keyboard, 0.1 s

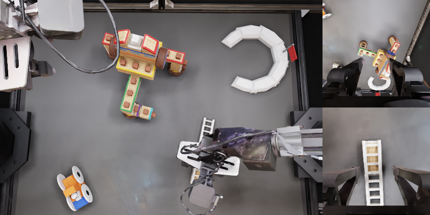R 106 680 -65, -10 93 -35, -96 0 28, 55. L -189 390 148, 16 98 7, -12 -6 99, 50. Camera 712, 0 99 14, 100 0 0

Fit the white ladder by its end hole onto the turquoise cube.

R> a1 f1 s1
